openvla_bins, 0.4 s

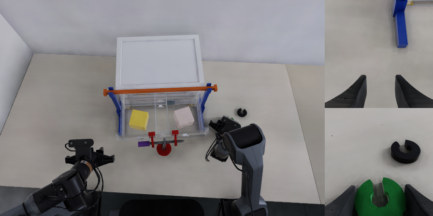R 316 66 988, 41 -51 76, 88 43 -19, 53. L -247 161 783, 0 -21 98, 100 -2 -1, 31. Camera 937, 0 -41 -91

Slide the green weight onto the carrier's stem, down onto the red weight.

108 140 101 126 123 117 30 128 128 128 128 128 128 82
